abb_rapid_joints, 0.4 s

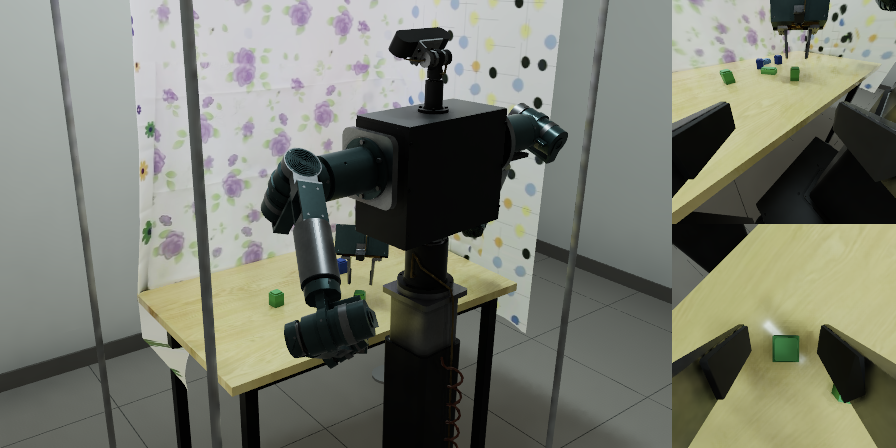R joints -68 87 54 -95 40 110 -84, 304 -65 85, -25 29 -92, 75 67 0, 54. L joints 144 65 -49 -112 -15 -18 35, 120 172 91, 69 -67 -28, -70 -71 -2, 80. Camera -1036 1144 911, 72 -60 -34, -64 -77 0
T_ROB_R: MoveAbsJ [-68.2,86.6,54.4,-95.4,40.5,110.0,-84.4], vmax, fine, tool0;
T_ROB_R: g_MoveTo 54.2;
T_ROB_L: MoveAbsJ [144.3,65.2,-49.4,-112.2,-15.0,-17.9,35.2], vmax, fine, tool0;
T_ROB_L: g_MoveTo 80.0;

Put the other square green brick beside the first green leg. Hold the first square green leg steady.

T_ROB_L: MoveAbsJ [144.2,65.7,-48.9,-112.5,-15.7,-18.1,37.7], vmax, fine, tool0;
